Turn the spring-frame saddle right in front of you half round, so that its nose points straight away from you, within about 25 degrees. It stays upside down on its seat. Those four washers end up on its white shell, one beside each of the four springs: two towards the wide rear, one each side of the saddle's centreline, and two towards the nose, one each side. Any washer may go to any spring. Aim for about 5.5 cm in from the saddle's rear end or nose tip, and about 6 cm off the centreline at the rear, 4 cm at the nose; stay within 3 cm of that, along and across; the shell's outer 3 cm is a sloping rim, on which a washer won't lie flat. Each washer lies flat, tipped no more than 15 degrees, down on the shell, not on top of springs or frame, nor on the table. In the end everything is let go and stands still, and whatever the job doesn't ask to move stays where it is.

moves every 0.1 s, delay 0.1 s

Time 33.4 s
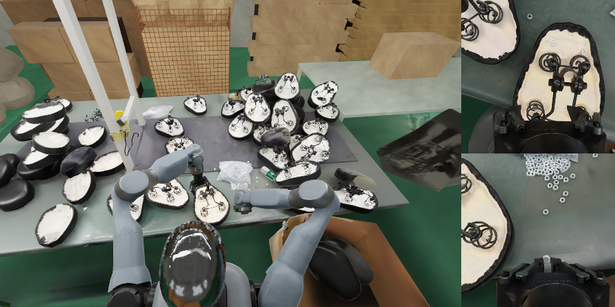C545 R521783407500595532600498506011e583658349 L461765419506599491587500549075e410660356

R463501492500502500490e489525514 L467494493503498502500e484476485
R465502493500502500490e493533514 L465493493502498503500
R464503491499503501490 L465495494502498503500
R464501492 L466495494503497502500
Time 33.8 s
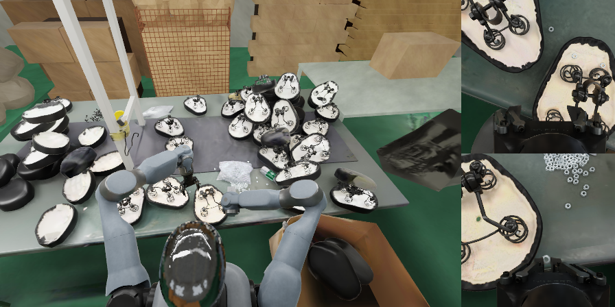C545 R506784403501595531600498502011e577666355 L447762417503600495585500552075e402653350

R464500492500502500490e485529513 L467494494503497502500e485481483
R466501491500503500490e488538511 L466493493502497502500e489480483
R464503488499503502490 L466493493502498502500
R464500489500502501490 L465494494503497502500
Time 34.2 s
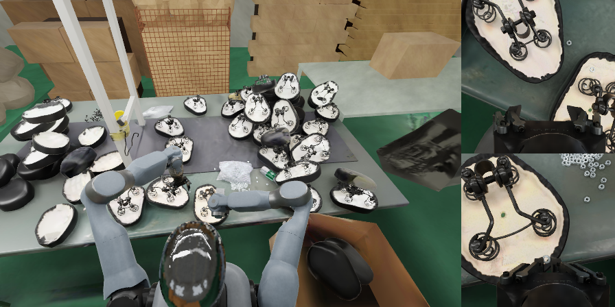C545 R493784400502595531600498498011e570676360 L434760416501600499583500556075e395647344

R466500490e478529509 L466495493503497502500
R479500494e491531504 L481496495e496489490
R481503495499502501490 L483497495501499501500e499488492
R480501498 L481496496501499502500
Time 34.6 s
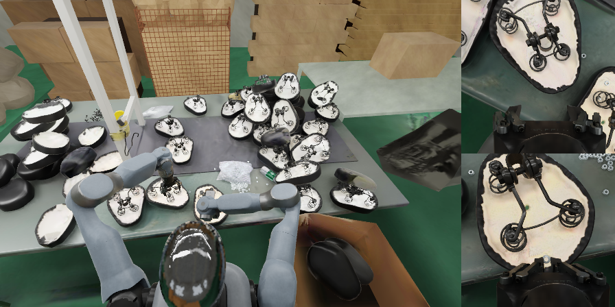C545 R481784397503595531600498496011e562684363 L423758415499600503581499559075e390644339

R477501497e483518504 L477496496
R488501499e493519501 L487497497
R490502500 L490498497501500501500e501491494
R490502502 L490498497e502490494
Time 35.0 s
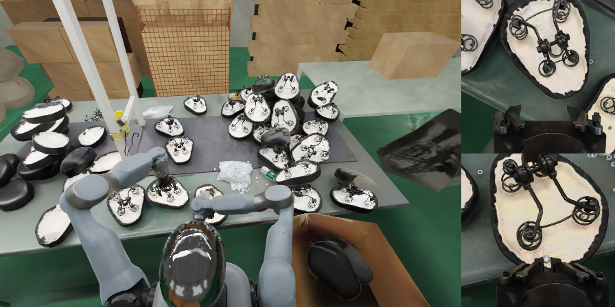C545 R475784396503595531600499495011e557689365 L417757414498600504580499560075e388642336

R489501502 L489497496501499501500
R492501502 L492498497
R493501502e495511500 L492499498
R494501501e496513500 L493499498
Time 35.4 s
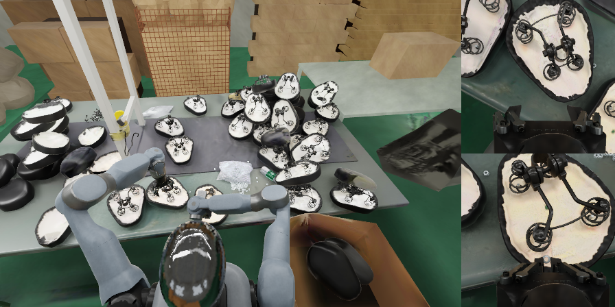C545 R471784397503595531600499495011e554690365 L413756414497600505579499561075e388640334

R494502500 L493498498501499501500e505492497
R494501501 L492498499e506490497
R495501502 L494498498
R497500502 L496500498
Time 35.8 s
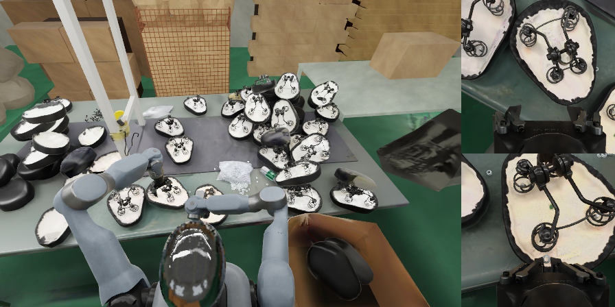C545 R469785398503595531600499495011e552693366 L411756414496600506579499562075e389638334

L499499498
L499499498
hold
hold
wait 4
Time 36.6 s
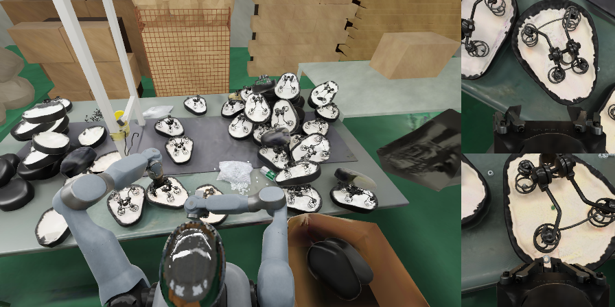C545 R468785398503595531600499495011e552694366 L410756413496600506579499562075e388638333

R500506502
R500510503
R500511503
R500508502
R500507502
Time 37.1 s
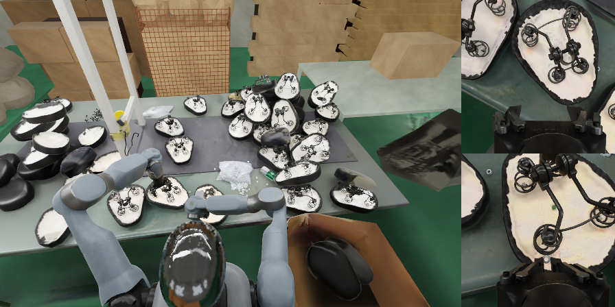C545 R468788399503595531600499495011e551695365 L410756413496600506579499562075e388637333

R500507502
R500508503e499510499
R500508503e500511499
R500506501
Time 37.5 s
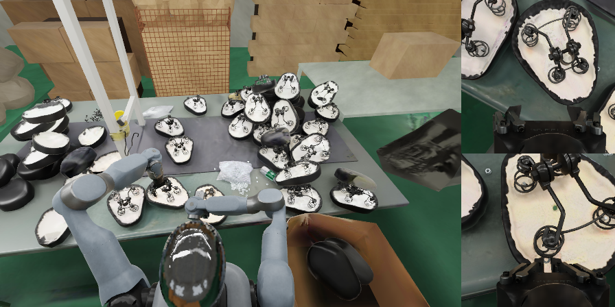C545 R468791400503595531600499496011e551697365 L410756413496600506579499562075e388637333

R501502501
hold
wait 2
R500500500500501500515
R500500500500501500515
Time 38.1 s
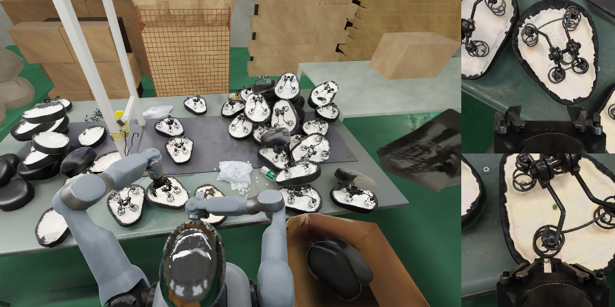C545 R468792401503595531600499495012e551699365 L410756413496600506579499562075e388637333

R500500500500501500513
R499500500500500500505
R500500500
R500500499
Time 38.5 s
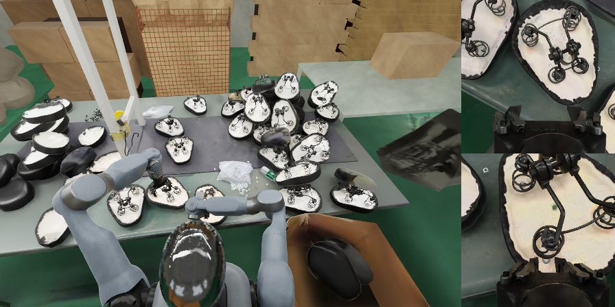C545 R468792401503595531600499495025e551698365 L410756413496600506579499562075e388637333

hold
R500493497
R500485495
R506479491
R514479488
R525487491500498500500
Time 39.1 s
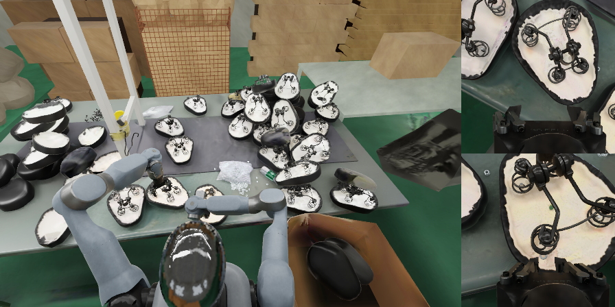C545 R470786398503595531600498494025e554696365 L410756413496600506579499562075e388637333

R532494496500496500500
R536499502500493500500
R535500505500490500500
R535500508500489500500
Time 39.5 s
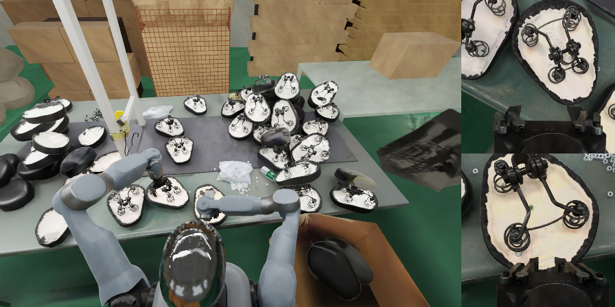C545 R482784398501595531600498502025e567693361 L410756413496600506579499562075e388637333

R535499509500489500500
R533499512500489500500
R532499514500489500500
R529499520500489500500
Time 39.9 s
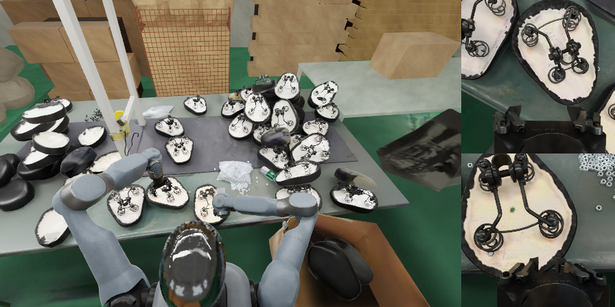C545 R495784402496595531598499518025e581690355 L410756413496600506579499562075e388637333

R526498524500489500500
R524498530501490500500
R524498532501490500500
R524498532500490499500
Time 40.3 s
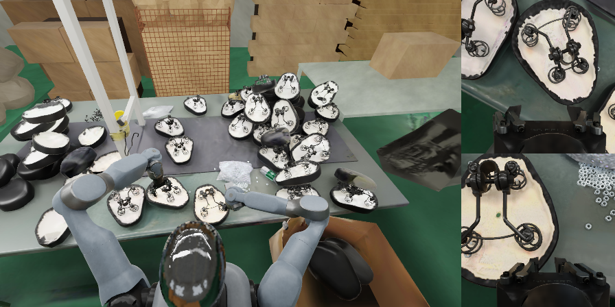C545 R504783412490595530594499535025e589686350 L410756413496600506579499562075e388637333

R524498532500490499500e499469500
R523498532500490500500e488447505
R527495535501490499500
R528495536502490498500
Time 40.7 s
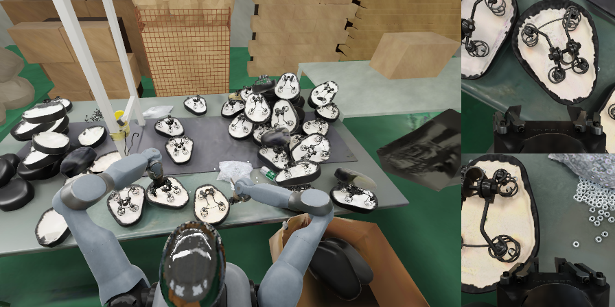C545 R511783423484595527587501550025e588675350 L410756413496600506579499562075e388637333

R527498534501490498500e481472505
R522508528500492499500e481485508
R519517526501494499500
R512530514500497499500
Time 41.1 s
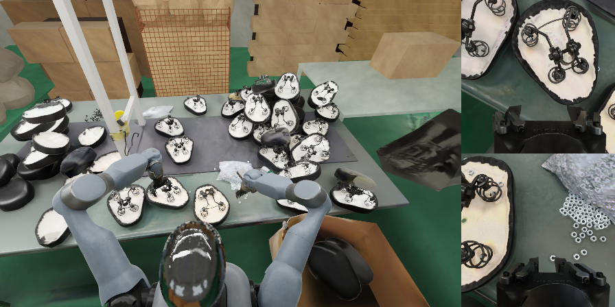C545 R519784435481595525579499562025e581666353 L410756413496600506579499562075e388637333

R505533506
R501523500e483500508
R501518500e482494508
R502515503
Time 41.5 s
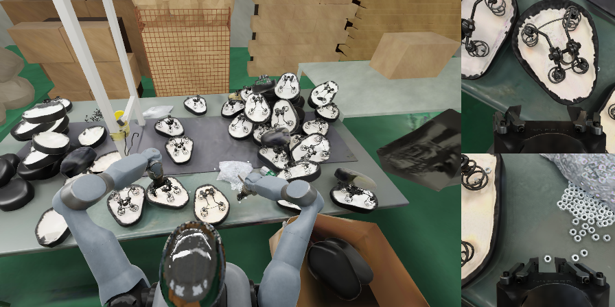C545 R521795437481595525578499563025e576670356 L410756413496600506579499562075e388637333

R503517502
R502515500
R501508500e487495504
R501506500e485492505
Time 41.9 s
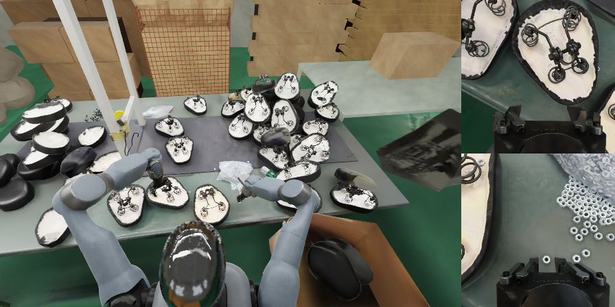C545 R521801437481595525578499563025e573671358 L410756413496600506579499562075e388637333

R502505502
R502507501
R501508500
R500508500e490499503
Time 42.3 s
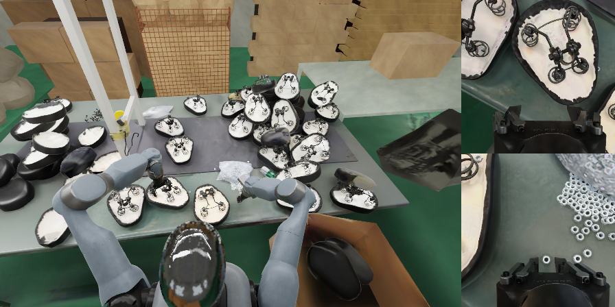C545 R521803437481595525578499563025e569670360 L410756413496600506579499562075e388637333

R501506501e488496503
R501504501
R502502501
hold
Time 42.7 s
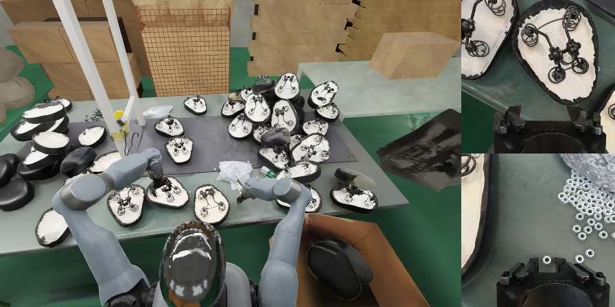C545 R521805438481595525578499563025e566670361 L410756413496600506579499562075e388637333

hold
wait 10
R501501499500500500475
R501501499500500500475
R501501499500500500484
